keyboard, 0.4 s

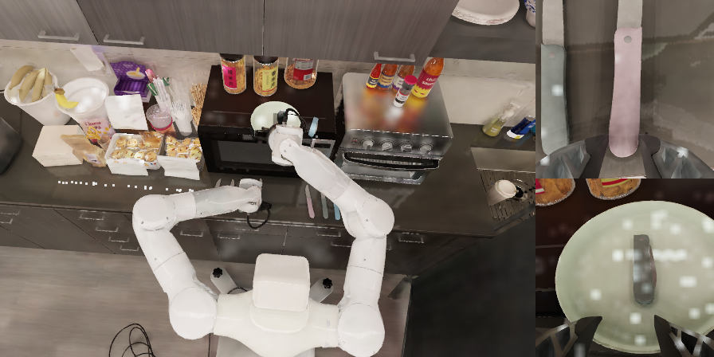R 42 864 679, -10 70 71, 99 16 -2, 37. L -27 1185 534, 4 96 26, 99 0 -16, 20. Camera 1216, 2 87 50, 100 -2 0

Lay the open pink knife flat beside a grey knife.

R> d3 f5 w12 k5 l5 L> f13 s1 x20
